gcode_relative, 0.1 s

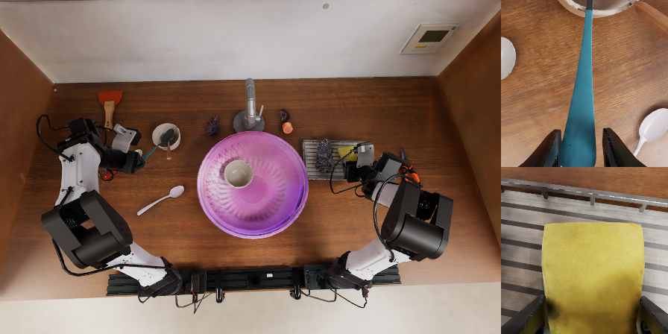R 380 -359 23, 72 9 -69, 13 -99 0, 52. L 358 364 112, 25 -26 -93, -30 -94 18, 27. Camera 28 25 915, 36 -2 -93, -3 -100 1

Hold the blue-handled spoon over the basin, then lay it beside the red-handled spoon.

T1 G91 G1 X-0.3 Y0.3 Z0.4 A0.1 B0.0 C0.0 S46.8
T2 G91 G1 X0.2 Y0.0 Z-0.4 A0.0 B0.0 C0.0 S21.2
